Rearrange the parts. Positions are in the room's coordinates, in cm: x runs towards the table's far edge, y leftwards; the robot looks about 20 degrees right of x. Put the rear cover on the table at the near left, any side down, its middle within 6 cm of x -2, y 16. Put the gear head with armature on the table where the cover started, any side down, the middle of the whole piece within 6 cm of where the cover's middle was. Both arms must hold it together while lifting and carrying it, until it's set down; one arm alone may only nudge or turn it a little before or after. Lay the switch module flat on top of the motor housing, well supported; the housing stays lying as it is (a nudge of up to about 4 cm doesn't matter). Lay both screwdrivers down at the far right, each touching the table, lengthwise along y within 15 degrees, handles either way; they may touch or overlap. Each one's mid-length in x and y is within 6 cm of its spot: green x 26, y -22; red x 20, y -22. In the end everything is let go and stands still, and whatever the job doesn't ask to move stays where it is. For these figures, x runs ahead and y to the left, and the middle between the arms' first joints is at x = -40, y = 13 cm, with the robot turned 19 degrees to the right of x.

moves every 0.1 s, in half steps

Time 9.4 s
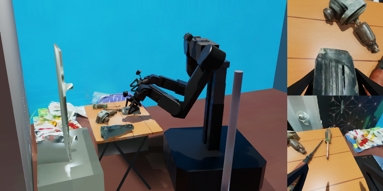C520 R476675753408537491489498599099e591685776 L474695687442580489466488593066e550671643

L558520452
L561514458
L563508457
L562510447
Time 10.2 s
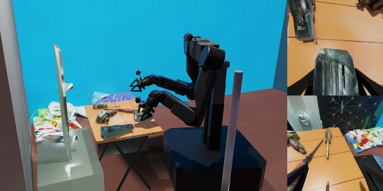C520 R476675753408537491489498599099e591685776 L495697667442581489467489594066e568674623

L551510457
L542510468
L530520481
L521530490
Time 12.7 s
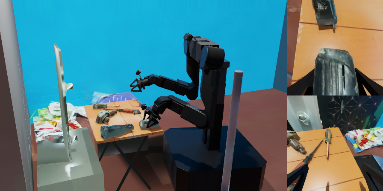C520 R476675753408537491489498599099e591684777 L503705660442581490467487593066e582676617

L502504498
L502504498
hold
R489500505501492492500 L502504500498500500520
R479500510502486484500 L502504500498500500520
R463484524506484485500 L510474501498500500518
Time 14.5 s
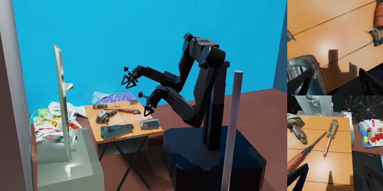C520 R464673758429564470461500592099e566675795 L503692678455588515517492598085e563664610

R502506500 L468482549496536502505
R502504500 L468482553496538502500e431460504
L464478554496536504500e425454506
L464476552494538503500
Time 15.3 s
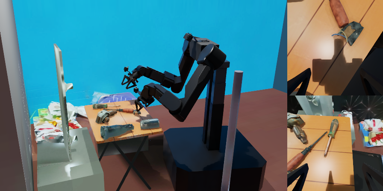C520 R464673758429564470460500592099e566675796 L497693697473592529565495576088e544653613

L467486559494538503500e428446532
L464488550491536505505
L471492547494530503505
L477494540496524504500
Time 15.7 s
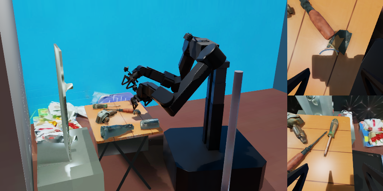C520 R464673758429564470460500592099e566675796 L493694705481593530581497558092e534646619

L481488526498512504500
L481486522499510506500
L487486529499516506500e470470519
L487486529498514504500e465466522
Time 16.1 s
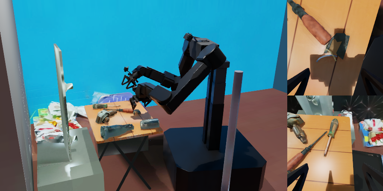C520 R464673758429564470460500592099e566675796 L492695708484594530585497552092e531644621

L481480528497514506500
L485484528499514506500
L487488527499514506500
L487486525499512506500
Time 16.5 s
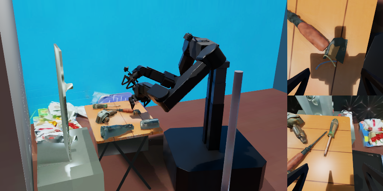C520 R464673758429564470460500592099e566675796 L491696710486594530589499546092e528641624

L488482521500508504500
L490480517500506504500
L490480515499504506500
L492480515501504506500
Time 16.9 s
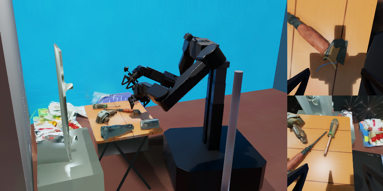C520 R464673758429564470460500592099e566675796 L490696711487595530590498545092e527641625

L492478515501504506500
L492478515501504506500
L494482513502504504500
L499490508
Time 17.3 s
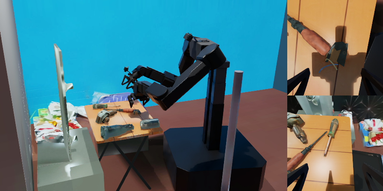C520 R464673758429564470460500592099e566675796 L489694712486594530590500544092e526639625

L502496504
L502496504
L502496504
hold
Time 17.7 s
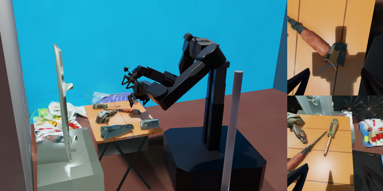C520 R464673758429564470460500592099e566675796 L489694712485594531590500543092e526639626

hold
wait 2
L499524506
L497542510
L498550504
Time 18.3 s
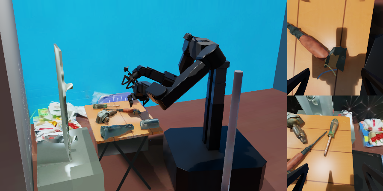C520 R464673758429564470460500592099e566675796 L488696715484593532591501542092e526640627

L500552496
L505552494
L506548497
L506542497
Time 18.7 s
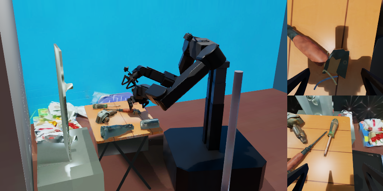C520 R464673758429564470460500592099e566675796 L488701716484593532591501542092e526641630

L505536494
L505536494
L506536497
L506536497
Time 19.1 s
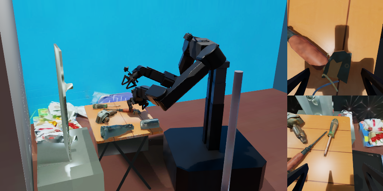C520 R464673758429564470460500592099e566675796 L487704716484593532591501542092e526642631

L507532495
L507526493
L507522493
L509522493
L509522493
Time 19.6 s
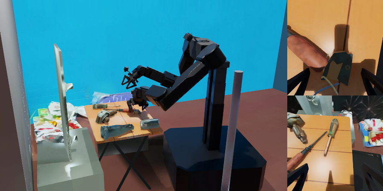C520 R464673758429564470460500592099e566675796 L487706716484594532591501542092e526643631

L509522495
L507516495
L502506496
hold
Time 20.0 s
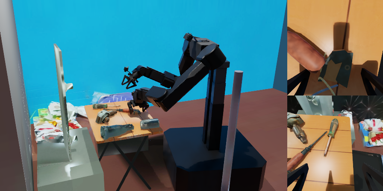C520 R464673758429564470460500592099e566675796 L488708716485594531590500543092e527644631

hold
L500500500500500500460
L500500500500500500460
L500500500500500500460
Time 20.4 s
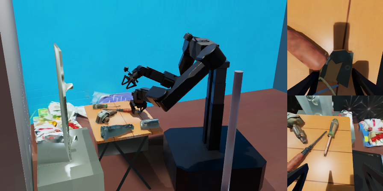C520 R464673758429564470460500592099e566675796 L488708716485594531590500543056e527644631

L500500500500500500460
L500500500500500500460
L500500500500500500460
L500500500500500500460
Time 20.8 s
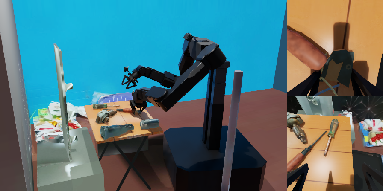C520 R464673758430564470460500592099e566675796 L488708716485594531590500543054e527644631

L500482500
L500462500
L500442502
L496428504
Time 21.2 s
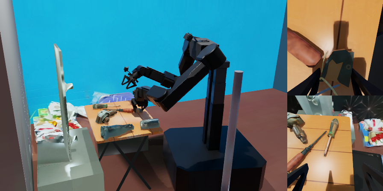C520 R464673758430564470460500592099e566675796 L491704716487595529591499542054e527644631

L486442500
L484462500
L492482499
L494484497
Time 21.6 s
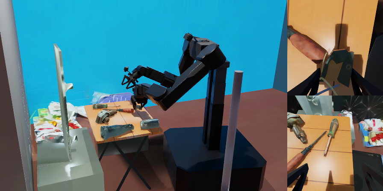C520 R464673758430564470460500592099e566675796 L490700716486594530591500542054e526642630

L494486497
L494484499
L490486497
L492490499
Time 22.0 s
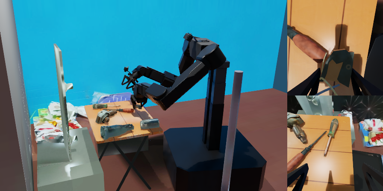C520 R464673758430564470460500592099e566675796 L489698716486594530591500542054e526641629

L496496500
hold
hold
L491496471500490500490
L480490443500480500490
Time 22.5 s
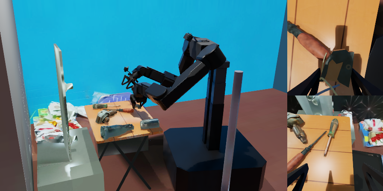C520 R464673758430564470460500592099e566675796 L487697713484594530589500546054e526641628

L482494444500482500490
L486496446500482500490
L488494448500480498490
L486492442500480498490
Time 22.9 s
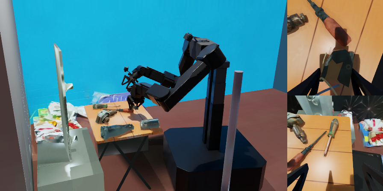C520 R464673758430564470460500592099e566675796 L482694701479594527581501559054e529639619

L482498430500476500490
L483498432500476498490
L489500436500478496490
L489504438500478498490
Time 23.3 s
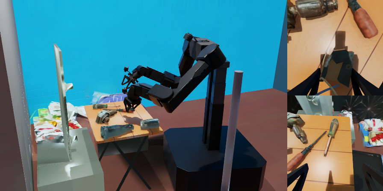C520 R464673758430564470460500592099e566675796 L477691687474594523569502572054e533637611

L489504434500476498490
L491506435500476496490
L489504434500476496490
L487504434500476496490
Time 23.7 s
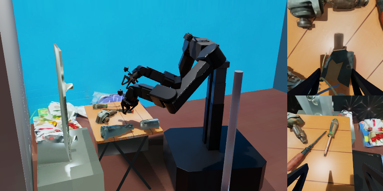C520 R464673758430564470460500592099e566675796 L472689673470594518556502583053e537636605

L487504434500476496490
L486506430500476498490
L484508426500474496490
L484510424498474496490
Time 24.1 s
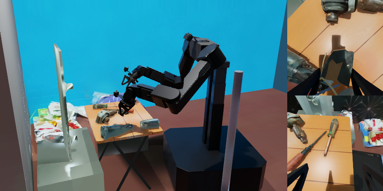C520 R464673758430564470460500592099e566675796 L468687661467593514542501591053e540634600

L482510424498474496490
L482508426500474496490
L480506423498474498490
L478504423498474498490
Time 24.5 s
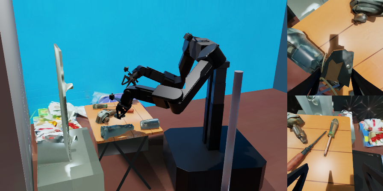C520 R464673758430564470460500592099e566675796 L464686647466594509526500596053e542633597

L482506430498474498490
L483504438498478498490
L484502448500484498490
L488500466500490498490
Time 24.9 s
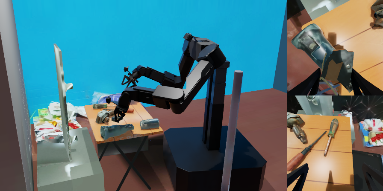C520 R464673758430564470460500592099e566675796 L461686638466594505514500599053e543632595

L491510477498492500490
L494522485498494500490
L498528486
L502530486498496498490
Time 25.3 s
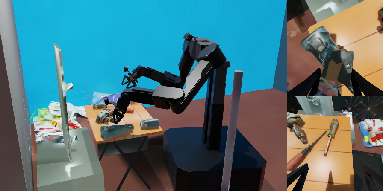C520 R464673758430564470460500592099e566675796 L459687634465594503511501599053e544632595

L503530492
L505534492500496496490
L507538493500496496490
L506538497500496496490
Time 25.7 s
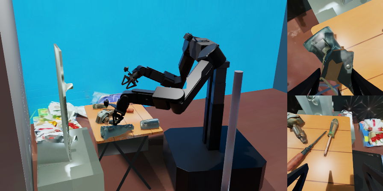C520 R464673758430564470460500592099e566675796 L459689632464593502509501600053e544632595

L508532503
L506524505
L506520505
L506520503
L508520505
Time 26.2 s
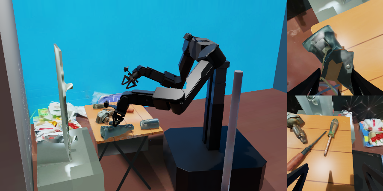C520 R464673758430564470460500592099e566675796 L459690632464593502508501600053e544633596

L508520505
L506516505
L502508502
hold
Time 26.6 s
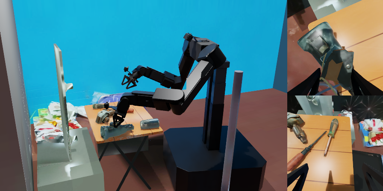C520 R464673758430564470460500592099e566675796 L460692632466594502508500600053e544634596

hold
hold
R489510473502492496494 L502502500500500500520
R480518445505484492494 L502502500500500500520
R477514449503486492500 L502502500500500498518
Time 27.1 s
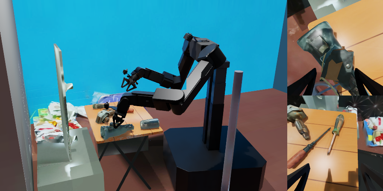C520 R463677753435568467454499589093e563674795 L460692632466594502508500600070e544634596

R470502444500486496494 L504480500
R472512430503482492494 L506458499
R472514422503480490500 L502442500
R470510422503480492493 L488440519501510508500
